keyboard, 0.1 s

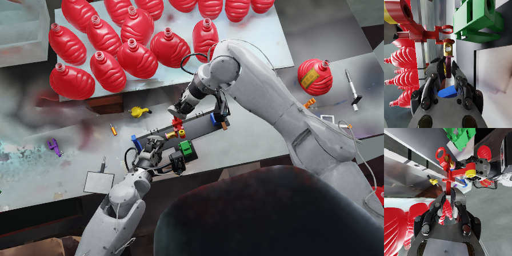R -50 875 343, -56 79 -26, -19 -43 -88, 11. L -103 968 284, 31 42 85, 15 87 -48, 12. Camera 1042, 0 95 32, 100 0 0

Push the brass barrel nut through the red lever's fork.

R> x11 L> d3 w1 x12
